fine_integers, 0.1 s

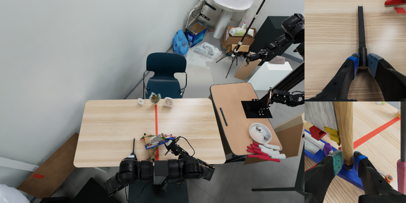R 259 -72 89, 71 63 -31, 70 -70 16, 13. L 175 178 13, 90 -3 -43, -4 -100 0, 12. Camera -97 46 1329, 49 -3 -87, -4 -100 1
25870,-7198,8853,-20783,-10040,-16097,1319,17521,17799,1290,26365,-509,16724,1239

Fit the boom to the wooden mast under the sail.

25846,-7191,8839,-20780,-10043,-16077,0,17415,17800,2967,26379,-501,16735,0
